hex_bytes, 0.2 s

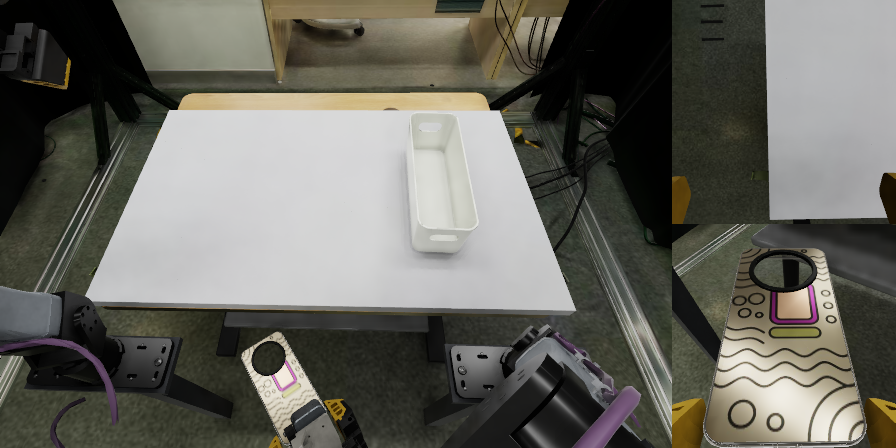R -60 593 41, -49 51 71, 84 4 54, 77. L -402 248 396, 2 90 45, 100 -1 -3, 92. Camera 625, -2 83 56, 100 2 0

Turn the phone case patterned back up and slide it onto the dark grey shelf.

85C8458AE73180A8529CD8127F47FF81480280200E
